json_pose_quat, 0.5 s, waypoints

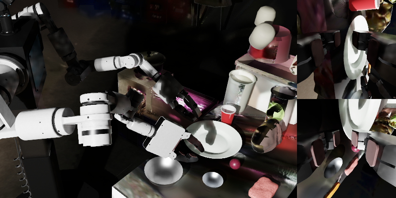R 767 -194 483, 76 15 -63, 58 28 77, 40. L 823 92 469, 65 -53 -55, 32 -46 83, 40. Base. Camera 426 -1327 1579, 8 82 -56, 100 -10 0
{"right": {"position": [0.767, -0.194, 0.483], "rotation": [0.299, 0.513, 0.742, 0.311], "gripper": 0.040}, "left": {"position": [0.823, 0.092, 0.469], "rotation": [0.412, 0.822, 0.316, 0.236], "gripper": 0.040}, "base": [0.000, 0.000, 0.000]}

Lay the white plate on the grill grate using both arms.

{"right": {"position": [0.779, -0.186, 0.463], "rotation": [0.296, 0.516, 0.743, 0.306], "gripper": 0.039}, "left": {"position": [0.844, 0.085, 0.459], "rotation": [0.415, 0.820, 0.318, 0.234], "gripper": 0.039}, "base": [0.000, 0.000, -0.001]}
